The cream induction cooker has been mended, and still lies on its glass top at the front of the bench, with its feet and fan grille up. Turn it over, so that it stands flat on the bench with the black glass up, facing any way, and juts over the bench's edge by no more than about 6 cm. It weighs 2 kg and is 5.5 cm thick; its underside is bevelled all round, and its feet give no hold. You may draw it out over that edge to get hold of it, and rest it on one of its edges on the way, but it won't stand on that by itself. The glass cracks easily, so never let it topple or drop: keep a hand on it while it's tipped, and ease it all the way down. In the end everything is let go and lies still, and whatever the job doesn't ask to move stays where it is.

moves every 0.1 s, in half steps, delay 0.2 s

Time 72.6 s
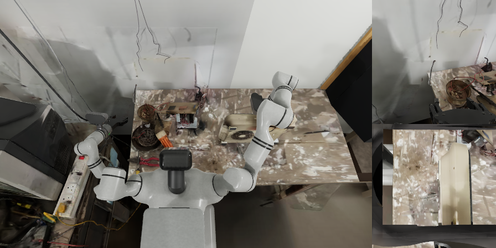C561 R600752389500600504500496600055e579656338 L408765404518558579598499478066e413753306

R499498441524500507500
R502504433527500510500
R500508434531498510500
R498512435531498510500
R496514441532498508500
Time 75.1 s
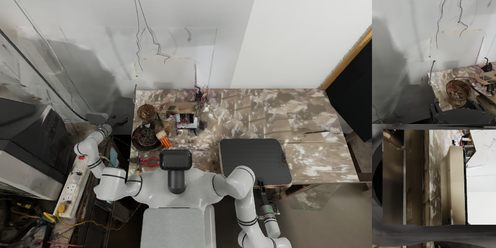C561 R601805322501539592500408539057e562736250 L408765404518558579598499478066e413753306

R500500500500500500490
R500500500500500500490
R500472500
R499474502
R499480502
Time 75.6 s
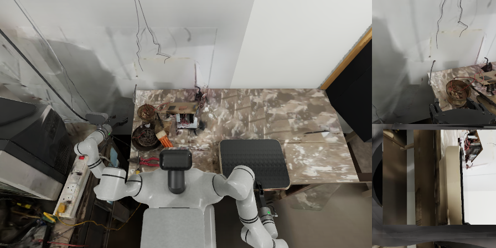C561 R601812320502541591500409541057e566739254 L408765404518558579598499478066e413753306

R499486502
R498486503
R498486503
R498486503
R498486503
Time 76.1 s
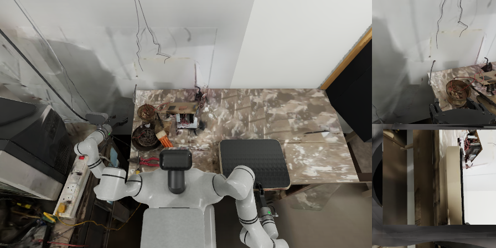C561 R601811320502541591500409541056e565738253 L408765404518558579598499478066e413753306

R498486503
R498484503
R498486503
R498490503
R500494504
R500496504
R500496504
R500494504
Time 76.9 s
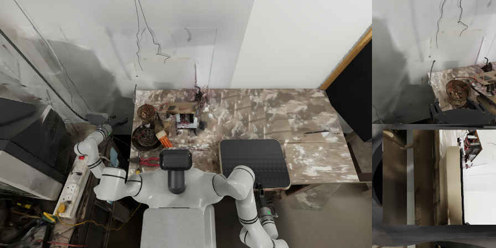C561 R601811320502541591500409541056e565738253 L408765404518558579598499478066e413753306

R500494504
R499494506
R499494506
R499496506
R499496506
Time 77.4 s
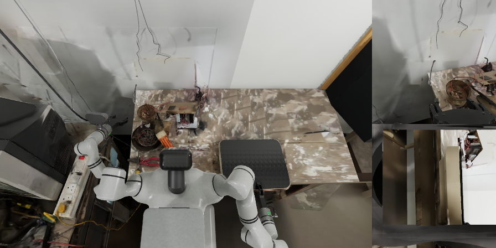C561 R601812319502541591500409541055e566739254 L408765404518558579598499478066e413753306

R499496506
R499496506
R499494506
R499494506
R499496506
R499496506
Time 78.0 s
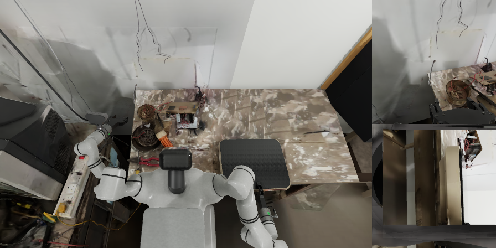C561 R601812319502540591500409540055e566739254 L408765404518558579598499478066e413753306

R499494506
R499496506
R499496506
R499494506
R499496506
R499496506
R499494506503498499514
R499494506503498499511
R499496506500498500509
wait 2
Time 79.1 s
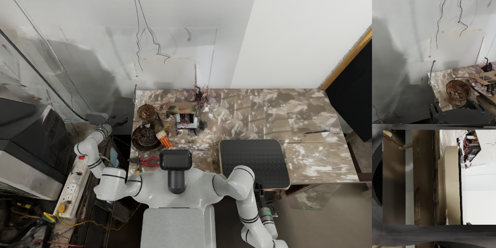C561 R601811320502539592500408539064e566739255 L408765404518558579598499478066e413753306

hold
hold
R498500499
R499498497
R498496492
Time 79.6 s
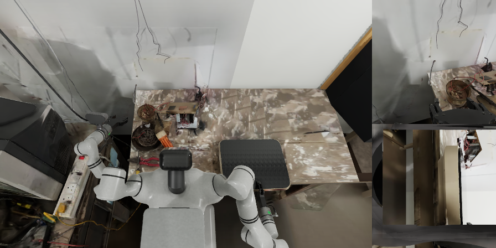C561 R602811320502540592500408540065e566739254 L408765404518558579598499478066e413753306

R498494487
R499490471496500500500
R499486460491500499500
R502484447487500499500
R501482442487500499500
R501482444488500500500
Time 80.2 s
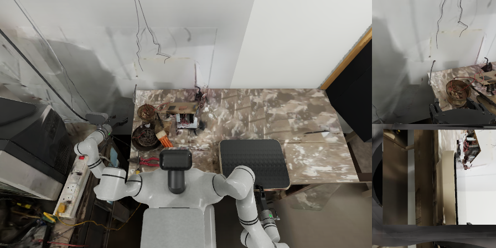C561 R601808315502543591500409543065e564735250 L408765404518558579598499478066e413753306

R500484451488500500500
R498488466493498500500
R499496476
R497500489
hold
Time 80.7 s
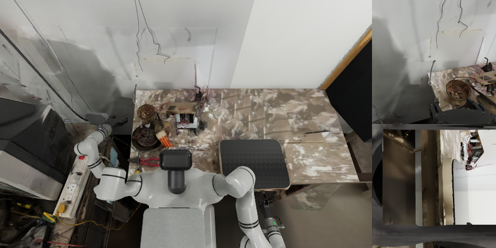C561 R602804304502549587500413549065e562729244 L408765404518558579598499478066e413753306

hold
hold
hold
hold
hold
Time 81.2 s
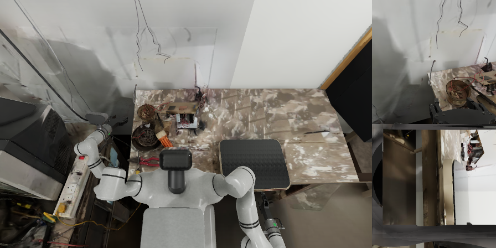C561 R602804303501550587500413550065e562728244 L408765404518558579598499478066e413753306

hold
hold
hold
hold
hold
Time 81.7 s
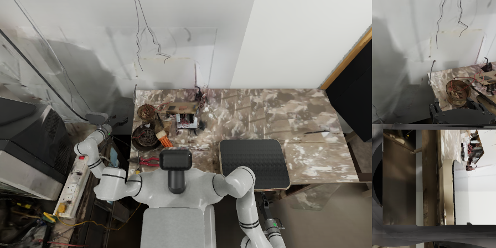C561 R602804303501550587500413550065e562728244 L408765404518558579598499478066e413753306

hold
hold
hold
hold
hold
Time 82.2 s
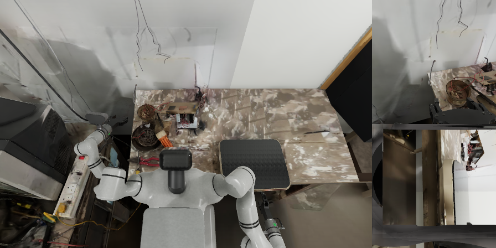C561 R601804303501550587500413550065e562728244 L408765404518558579598499478066e413753306

done
